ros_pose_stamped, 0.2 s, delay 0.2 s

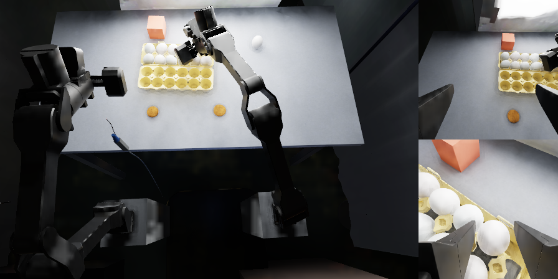R 604 5 58, 59 35 -73, 52 -86 1, 42. L 350 249 295, 79 -1 -61, -2 -100 0, 86. Camera -10 -16 841, 30 -2 -95, -5 -100 0
right_pose: {position: {x: 0.6037, y: 0.0054, z: 0.0585}, orientation: {x: -0.896, y: -0.250, z: -0.355, w: 0.096}}
right_gripper: {position: 0.0422}
left_pose: {position: {x: 0.3499, y: 0.2493, z: 0.2951}, orientation: {x: 0.898, y: -0.007, z: 0.439, w: 0.004}}
left_gripper: {position: 0.0860}

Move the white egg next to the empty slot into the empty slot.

right_pose: {position: {x: 0.6031, y: 0.0049, z: 0.0531}, orientation: {x: -0.898, y: -0.249, z: -0.351, w: 0.097}}
right_gripper: {position: 0.0406}
left_pose: {position: {x: 0.3500, y: 0.2494, z: 0.2952}, orientation: {x: 0.898, y: -0.007, z: 0.440, w: 0.005}}
